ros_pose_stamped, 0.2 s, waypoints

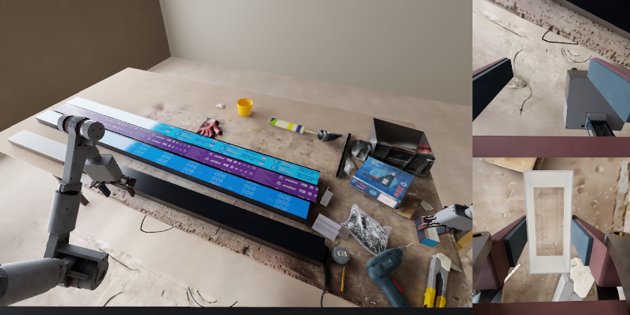R 469 -732 57, 19 -8 -98, -39 -92 0, 43. L 533 410 192, 4 1 -100, 1 -100 -1, 78. Base. Camera 114 1 803, 71 0 -71, 0 -100 0
right_pose: {position: {x: 0.4691, y: -0.7324, z: 0.0569}, orientation: {x: 0.975, y: -0.196, z: 0.100, w: 0.022}}
right_gripper: {position: 0.0426}
left_pose: {position: {x: 0.5328, y: 0.4100, z: 0.1917}, orientation: {x: -1.000, y: -0.007, z: -0.020, w: 0.007}}
left_gripper: {position: 0.0782}
base: {forward: 0.0000, left: 0.0000, turn_left: 0.000}

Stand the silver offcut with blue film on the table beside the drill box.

right_pose: {position: {x: 0.4703, y: -0.7344, z: 0.0493}, orientation: {x: 0.975, y: -0.196, z: 0.103, w: 0.021}}
right_gripper: {position: 0.0000}
left_pose: {position: {x: 0.5326, y: 0.4101, z: 0.1916}, orientation: {x: -1.000, y: -0.007, z: -0.020, w: 0.007}}
